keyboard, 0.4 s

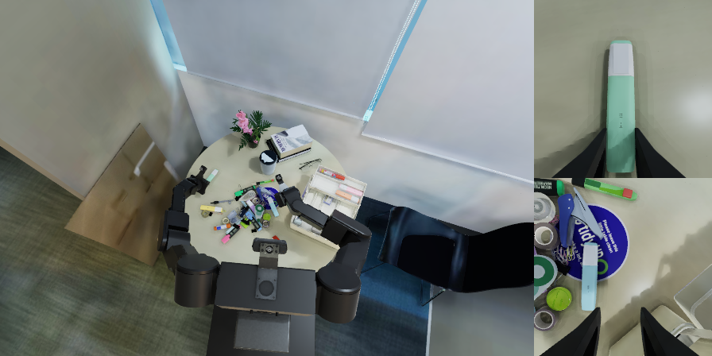R 96 1262 549, -9 93 35, 91 -7 42, 34. L -303 1372 684, 34 77 55, 85 0 -52, 22. Camera 1388, 1 89 46, 100 -1 0

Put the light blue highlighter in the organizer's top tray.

R> a13 f42 s8 k1 e4 j1 L> x22
